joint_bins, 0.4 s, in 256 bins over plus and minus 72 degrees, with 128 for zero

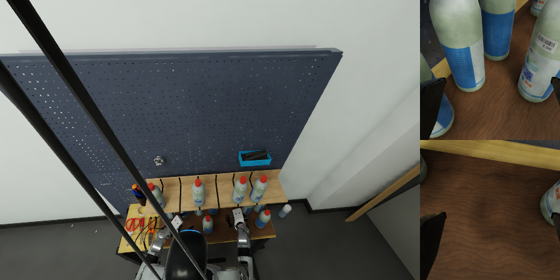R joints -18 -23 -4 6 7 38 18, 333 -216 92, 75 13 -64, 25 -97 9, 82. L joints -5 26 -6 -15 -9 19 -37, 275 64 153, 62 -69 -38, -75 -67 -1, 82. Camera -41 -61 1145, 70 2 -72, 4 -100 1

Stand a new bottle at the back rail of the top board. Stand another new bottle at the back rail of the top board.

151 151 104 137 133 68 109 255 147 103 103 162 154 58 170 255
